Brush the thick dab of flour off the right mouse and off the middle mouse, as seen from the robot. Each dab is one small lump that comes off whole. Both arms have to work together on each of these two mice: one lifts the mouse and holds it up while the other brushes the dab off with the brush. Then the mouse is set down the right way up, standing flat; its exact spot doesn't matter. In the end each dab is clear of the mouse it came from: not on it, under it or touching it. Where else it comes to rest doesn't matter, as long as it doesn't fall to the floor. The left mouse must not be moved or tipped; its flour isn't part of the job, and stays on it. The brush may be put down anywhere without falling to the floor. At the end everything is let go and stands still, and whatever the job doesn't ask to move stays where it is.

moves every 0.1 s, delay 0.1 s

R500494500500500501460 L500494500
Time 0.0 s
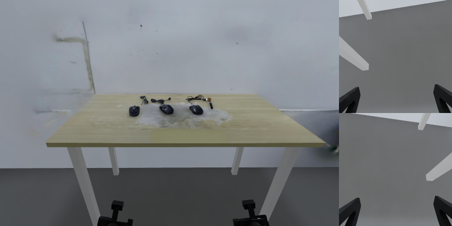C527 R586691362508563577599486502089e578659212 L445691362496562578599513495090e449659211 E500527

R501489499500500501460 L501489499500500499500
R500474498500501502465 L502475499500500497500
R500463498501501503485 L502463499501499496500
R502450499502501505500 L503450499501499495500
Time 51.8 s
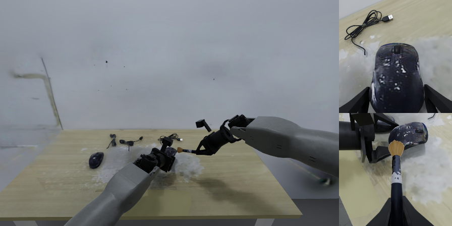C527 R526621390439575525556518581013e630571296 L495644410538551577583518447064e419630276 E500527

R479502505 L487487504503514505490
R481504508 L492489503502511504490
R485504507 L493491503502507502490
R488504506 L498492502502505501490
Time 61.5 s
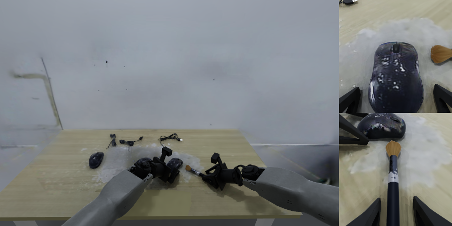C527 R539657392431552550558499581039e638594280 L501657404555552565576500435089e417631274 E500527

R505477493 L493477494
R512463494 L489466491
R520453494 L482461487
R524448496503502501500 L479462483
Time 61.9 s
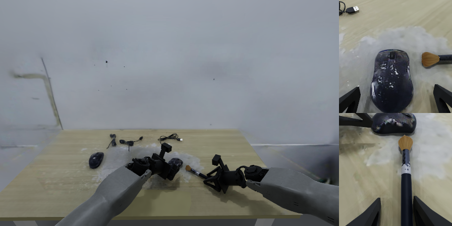C527 R542652384431555546556502583039e643591277 L499645401556552565576500435089e414630273 E500527

R520455498504501501500 L484473484
R515467499503501501500e513491487 L488483488
R508479502e506498493 L494493494
R501490500 L497500497e494496499
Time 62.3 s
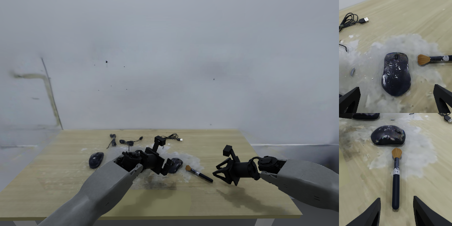C527 R548639384431553549558500582039e648587272 L494637396555552565576500435089e408628270 E500527

R499493502
R499493503
R500490504 L497496502
R500490504 L497496502
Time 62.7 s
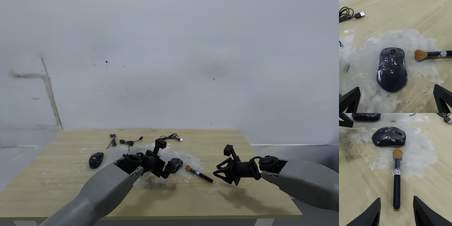C527 R548640383431554549558500582039e649587271 L495639395555553564576499435089e407628270 E500527

R499492504 L498497502
R499495503 L499498501
R500496502 L500497501
R500497501
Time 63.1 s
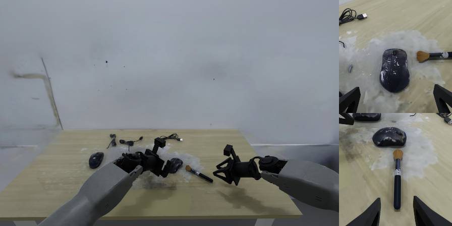C527 R548640383431553548558500582039e649587271 L494638395555553564576500435089e407628270 E500527

R500498501
R500498501
R500498501
hold
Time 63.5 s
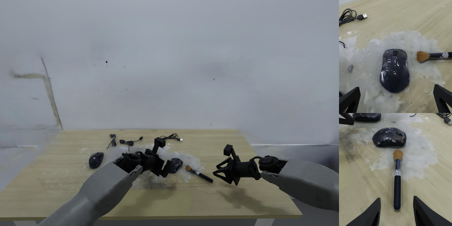C527 R548639383431553549558500582039e649587271 L494638395555553564576500435089e407628270 E500527

hold
hold
hold
hold
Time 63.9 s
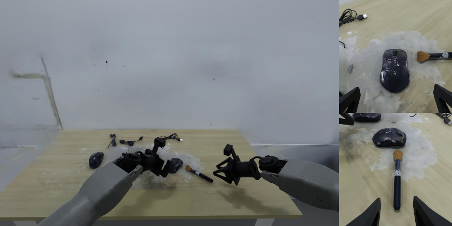C527 R548639383431553549558500582039e649587271 L494638395555553564576500435089e407628270 E500527

hold
hold
hold
hold
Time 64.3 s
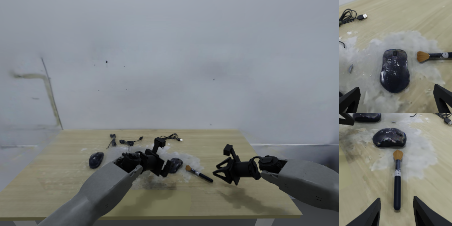C527 R548639383431553549557500582039e649587271 L494638395555553564576500435089e407628270 E500527

done
